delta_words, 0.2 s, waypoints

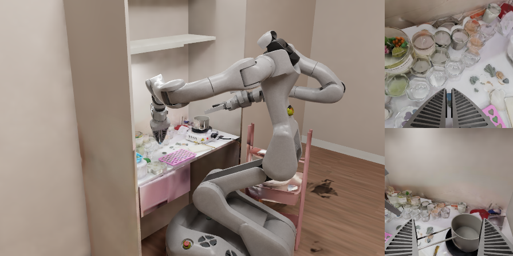R 100 631 2033, -86 38 35, 38 2 92, 119. L -175 765 1896, -6 90 43, 91 -13 38, 9. Camera 836, 0 34 94, 100 0 0

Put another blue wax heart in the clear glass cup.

R close 1 L left 32 up 5 near 26 ccw 1 tipleft 2 close 4
